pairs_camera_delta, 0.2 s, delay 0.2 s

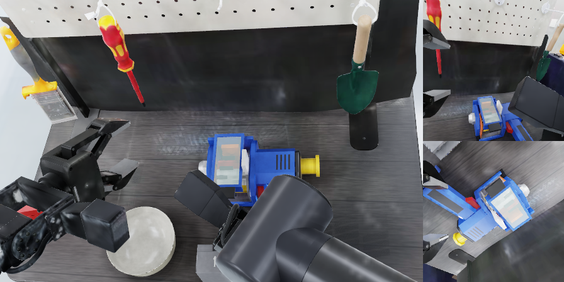R 101 108 800, 24 -14 96, 54 -80 -25, 67. L -125 5 721, 55 -47 69, 12 86 49, 60. Camera 856, -19 -51 -84

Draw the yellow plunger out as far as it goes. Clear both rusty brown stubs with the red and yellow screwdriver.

R: position x=+38 y=-25 z=+18 rotation rx=-0.7 ry=+2.2 rz=-17.5 grip=-5 | L: position x=-18 y=-13 z=-12 rotation rx=+9.6 ry=-11.6 rz=+9.1 grip=+1
